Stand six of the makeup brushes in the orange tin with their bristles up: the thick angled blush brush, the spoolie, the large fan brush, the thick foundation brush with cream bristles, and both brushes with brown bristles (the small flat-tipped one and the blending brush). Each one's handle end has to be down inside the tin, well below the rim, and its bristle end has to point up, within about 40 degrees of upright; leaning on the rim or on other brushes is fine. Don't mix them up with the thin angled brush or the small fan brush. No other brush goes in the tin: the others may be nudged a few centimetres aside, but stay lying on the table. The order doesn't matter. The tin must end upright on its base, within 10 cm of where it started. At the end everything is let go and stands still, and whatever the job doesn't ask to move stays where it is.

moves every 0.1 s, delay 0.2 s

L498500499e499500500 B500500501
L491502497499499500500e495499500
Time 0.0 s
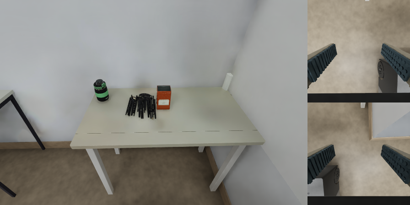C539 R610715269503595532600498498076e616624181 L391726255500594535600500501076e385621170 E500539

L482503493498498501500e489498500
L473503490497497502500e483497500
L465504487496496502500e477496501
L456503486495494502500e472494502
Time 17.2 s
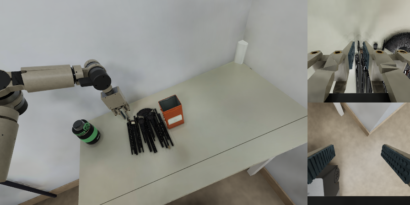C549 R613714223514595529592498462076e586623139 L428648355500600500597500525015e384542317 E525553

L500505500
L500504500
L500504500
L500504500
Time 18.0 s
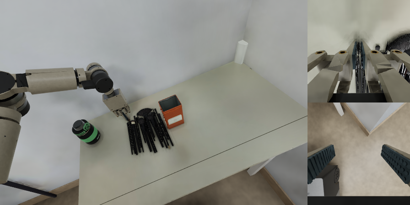C549 R613714223514595529592498462076e586623139 L428651355500600500597500525005e385544317 E525553

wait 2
L500494500
L500488500
L501486501
L501486501
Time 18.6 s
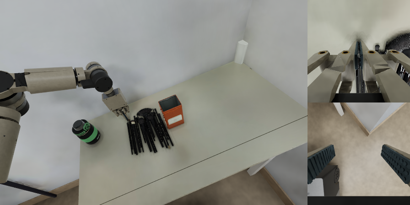C549 R613714223514595529592498462076e586623139 L428650355500600500597500525002e385543317 E525553

L500486500
L500486500
L500486501
L500490501
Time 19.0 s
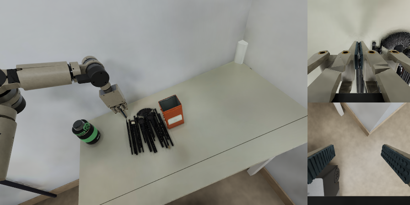C549 R613714223514595529592498462076e586623139 L428644355500600500597500525002e384540317 E525553

L500496500
hold
hold
hold
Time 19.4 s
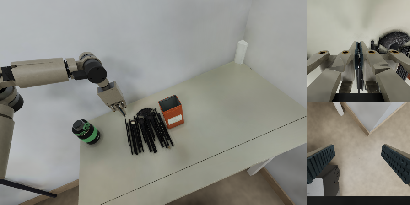C549 R613714223514595529592498462076e586623139 L428640355500600500597500525002e383538316 E525553

L501498500501501501498e501499500
L501495500503502504498e506497500
L503491501505504508498e514494500
L505485503508505512498e521492499
L508477506512506515498e526490498
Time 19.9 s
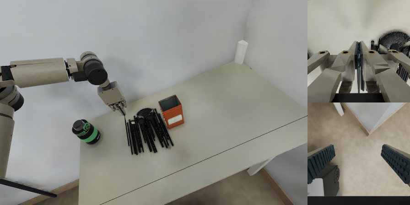C549 R613714223514595529592498462076e586623139 L428639356495600503597504523002e385537316 E525553

L514469510517508515498e529489496
L522461514522509514498e532487494
L530453515526509512498e535487491
L541445514530510509498e537487489
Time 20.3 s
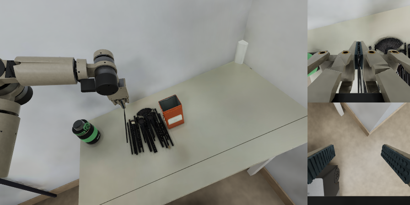C549 R613714223514595529592498462076e586623139 L432627359475593526596521517002e397533315 E525553

L551439510532511505498e537488486
L559435503533512500498e536489485
L565434493532513495498e533489483
L566437483529514491498e530491483
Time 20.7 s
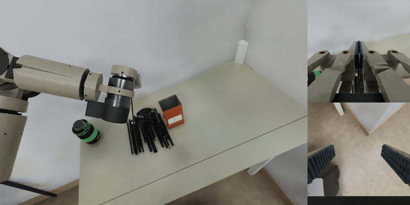C549 R613714223514595529592498462076e586623139 L451602365473567569596524514002e412527309 E525553

L562443475525515489498e526492483
L555451470521514488498e523494484
L545460470516512489498e519496486
L533472475511510492498e514497490
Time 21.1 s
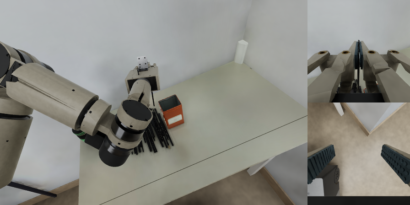C549 R613714223514595529592498462076e586623139 L478576356498534594600505500002e424524302 E525553

L519485484506506495498e508499494
L507495494502502498498e503500498
hold
hold
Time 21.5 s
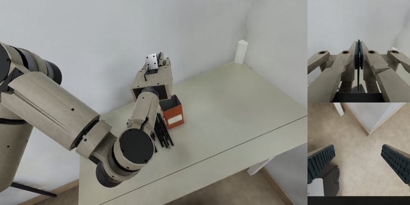C549 R613714223514595529592498462076e586623139 L490565348512520597599496489002e429523298 E525553

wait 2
L502505502
L504510504
L505512505
L505511505
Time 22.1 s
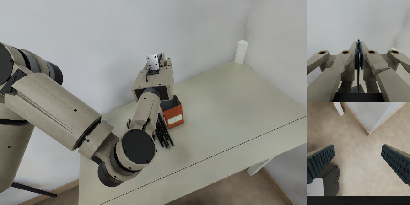C549 R613714223514595529592498462076e586623139 L490567348512520597599495489002e430524298 E525553

L503512503
L502513502
L502512501
L501512500
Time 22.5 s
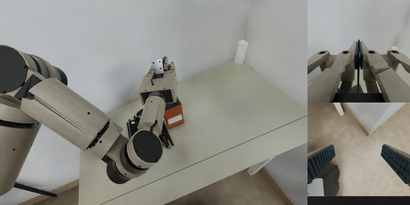C549 R613714223514595529592498462076e586623139 L492572350512520597599495489002e432527299 E525553

L500513499
L500514499
L500514499
L500514499
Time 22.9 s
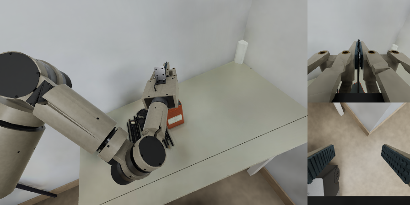C549 R613714223514595529592498462076e586623139 L492577350512520597599495489002e433531299 E525553

L501514500
L501514500e502515502
L500514499e502515503
L500515499
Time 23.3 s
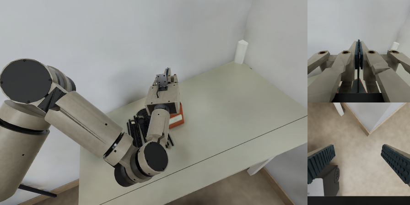C549 R613714223514595529592498462076e586623139 L493583350512520597599495488002e435535299 E525553

L500514499
L500514499
L500514499
L500514499
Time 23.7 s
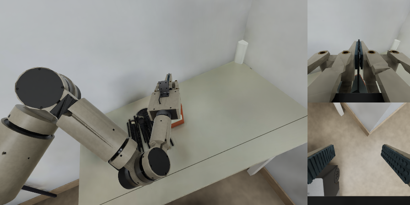C549 R613714223514595529592498462076e586623139 L493589349512520597599495489002e436540299 E525553

L500514499
L501514499
L501514499e500517502
L500514499e499518503
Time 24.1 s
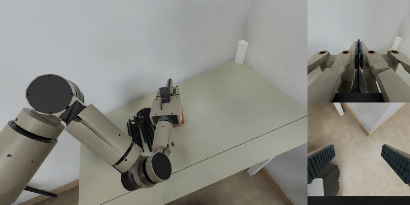C549 R613714223514595529592498462076e586623139 L493595349512520597599495489002e437544299 E525553

L499515500
L500514500
L500514499
L500514499
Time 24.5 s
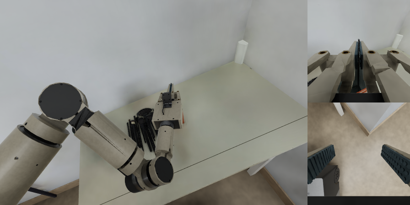C549 R613714223514595529592498462076e586623139 L493601349512520597599495489002e437550299 E525553

L500513499e498517501
L500510499e497517501
L500510500
L500505500
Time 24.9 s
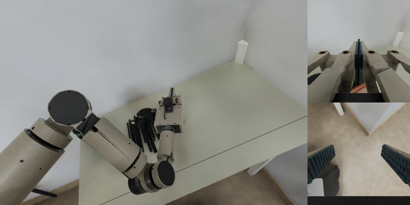C549 R613714223514595529592498462076e586623139 L493606348512520597599495488002e438555299 E525553

hold
L500500500500500500514
L500500500500500500513e498505501
L500500500500500500511e498505501
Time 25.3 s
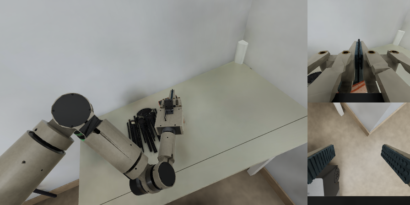C549 R613714223514595529592498462076e586623139 L493608348512520597599495488003e437557299 E525553

hold
hold
hold
hold
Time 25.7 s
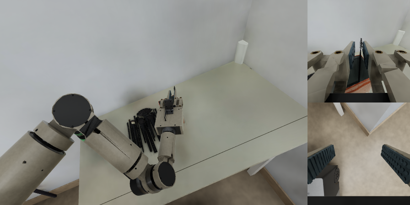C549 R613714223514595529592498462076e586623139 L493608349512520597599495489014e437558299 E525553

L499498495
L498496489
L499496487
L497494490499500500500
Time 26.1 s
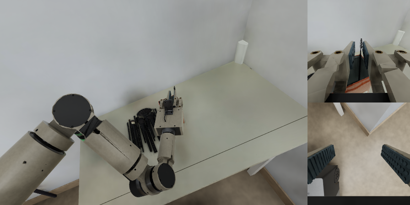C549 R613714223514595529592498462076e586623139 L492608347512520597599496489014e437558299 E525553

L494491493498500500500
L492490496498499500500
L491490497497499500500e491498507
L491490497e489498508
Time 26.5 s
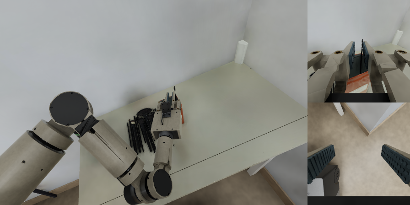C549 R613714223514595529592498462076e586623139 L490605343512522597599495489014e436557300 E525553

L491491498497500500500
L492490498497499500500
L491489498497499499500
L491490497
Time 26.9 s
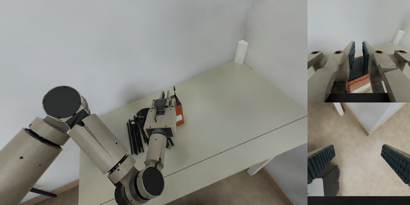C549 R613714223514595529592498462076e586623139 L487600342511526596599495490014e433554303 E525553

L491490497498500500500
L491490497497499500500
L491490498497499500500
L492490498497500500500
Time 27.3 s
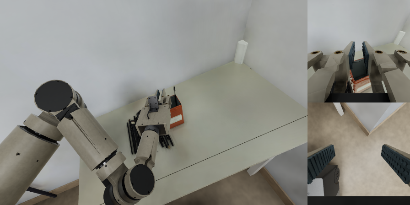C549 R613714223514595529592498462076e586623139 L483596340510530595599494491014e429551305 E525553

L491490498497500500500e490502506
L491490498498499500500e490504505
L491491497497499499500
L494493498
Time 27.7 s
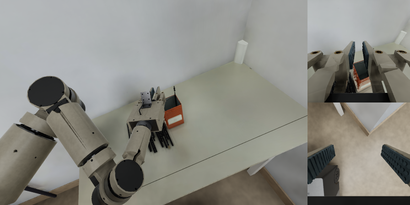C549 R613714223514595529592498462076e586623139 L479592340509534594600494492014e426550307 E525553

L498497500
hold
hold
hold
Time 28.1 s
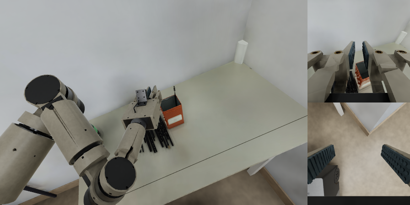C549 R613714223514595529592498462076e586623139 L477590339509536593599493493014e424549308 E525553

L497503502499499502500e499500501
L489511509496497506500e495499503
L478521517493495510500e489497506
L467530523489492514500e484496508
L457538525484490516500e479495509
L449543523480489516500e475494510
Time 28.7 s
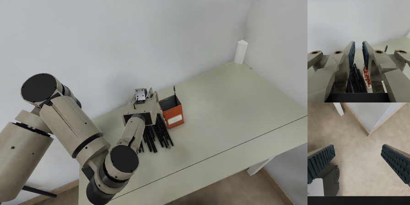C549 R613714223514595529592498462076e586623139 L470597344499544590600505499014e420548310 E525553

L443546517476488513500e472494510
L442547510473487509500e468494509
L447545502471487504500e468494508
L455541496471487498500e466495506
